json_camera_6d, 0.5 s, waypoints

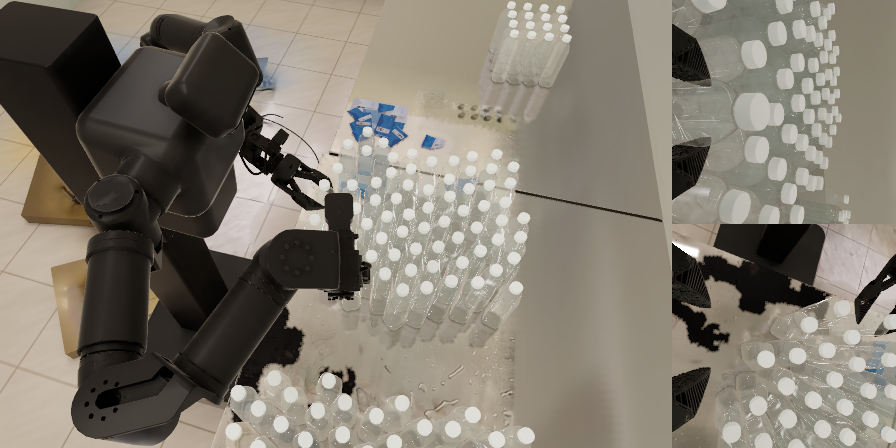R 5 111 910, -1 20 98, 100 -1 1, 57. L -22 -62 1218, 82 58 3, -50 73 -48, 49. Camera 1148, 0 -55 -84
{"right": {"position": [0.005, 0.111, 0.910], "rotation": [-0.015, -0.980, 0.197, 1.000, -0.013, 0.012], "gripper": 0.057}, "left": {"position": [-0.022, -0.062, 1.218], "rotation": [0.299, -0.371, -0.879, -0.495, 0.728, -0.475], "gripper": 0.049}}

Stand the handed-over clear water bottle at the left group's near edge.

{"right": {"position": [0.005, 0.111, 0.910], "rotation": [-0.015, -0.980, 0.197, 1.000, -0.013, 0.012], "gripper": 0.058}, "left": {"position": [-0.022, -0.049, 1.237], "rotation": [0.300, -0.371, -0.879, -0.496, 0.727, -0.476], "gripper": 0.007}}
